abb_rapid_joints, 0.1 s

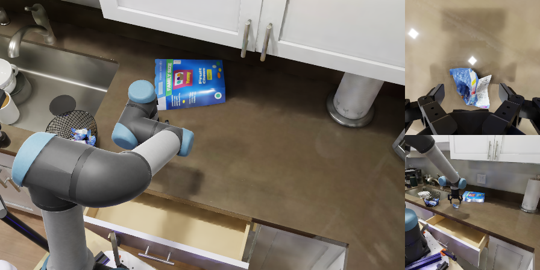R joints -166 -71 116 -135 -90 -31, 466 252 41, -1 1 -100, 70 -72 -1, 81. Camera -84 -296 1371, 43 27 -86, 53 -85 0
MoveAbsJ [-166.5,-71.1,116.5,-135.2,-89.8,-30.6], vmax, fine, tool0;
g_MoveTo 80.6;

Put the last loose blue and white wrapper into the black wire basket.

MoveAbsJ [-166.5,-69.1,117.3,-137.9,-89.8,-30.6], vmax, fine, tool0;
g_MoveTo 75.5;
